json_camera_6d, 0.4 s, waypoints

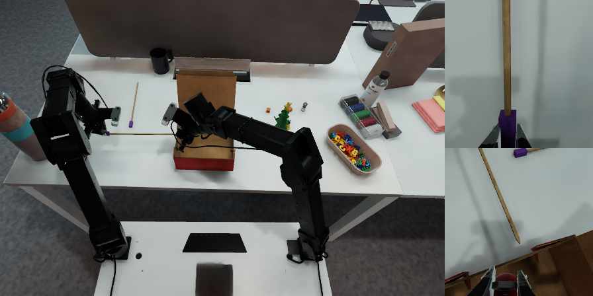R -147 -56 913, -62 9 78, 36 -85 38, 18. L -431 -58 963, 15 53 83, 3 84 -54, 11. Camera 871, 3 -54 -84
{"right": {"position": [-0.147, -0.056, 0.913], "rotation": [-0.695, -0.516, -0.500, 0.358, -0.852, 0.381], "gripper": 0.018}, "left": {"position": [-0.431, -0.058, 0.963], "rotation": [0.988, -0.108, -0.114, 0.029, 0.838, -0.545], "gripper": 0.011}}

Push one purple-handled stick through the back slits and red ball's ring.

{"right": {"position": [-0.147, -0.056, 0.913], "rotation": [-0.694, -0.517, -0.501, 0.358, -0.852, 0.382], "gripper": 0.012}, "left": {"position": [-0.429, -0.066, 0.969], "rotation": [0.987, -0.111, -0.116, 0.029, 0.837, -0.547], "gripper": 0.000}}
